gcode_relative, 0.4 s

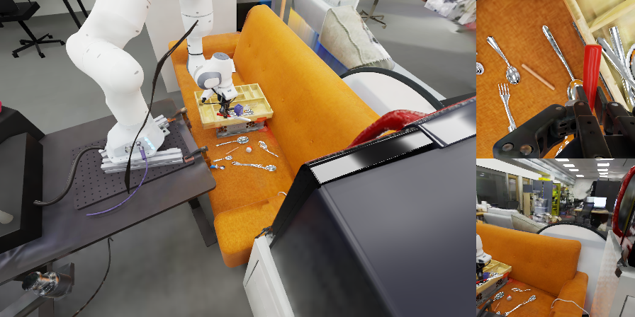R 422 157 225, 1 1 -100, 67 74 1, 13. Camera 78 -663 1038, 27 52 -81, 89 -46 0

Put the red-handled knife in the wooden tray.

G91 G1 X12.7 Y44.2 Z-0.3 A-0.1 B0.3 C11.5 S0.0
